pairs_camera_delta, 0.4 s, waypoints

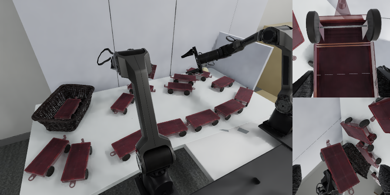R 232 -195 941, -92 26 29, 23 96 -14, 93. L 4 -151 883, 59 1 81, 25 -95 -17, 74. Camera 569, 0 -81 -58

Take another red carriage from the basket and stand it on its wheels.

R: position x=+0 y=+0 z=-1 rotation rx=-0.1 ry=-0.4 rz=+0.0 grip=+1 | L: position x=+115 y=-23 z=+11 rotation rx=-11.3 ry=+10.6 rz=-20.2 grip=-12
